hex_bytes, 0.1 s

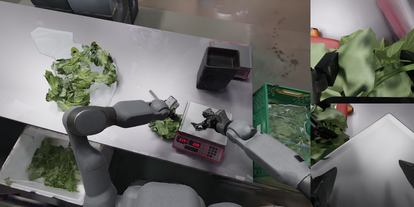R 244 915 344, -37 79 49, 80 0 61, 88. L 114 988 410, 34 89 32, 68 0 -73, 73. Camera 1076, 0 90 44, 100 0 0

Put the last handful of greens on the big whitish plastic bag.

83F7B583287C7DE73C0007637F07F08037CE8084CC
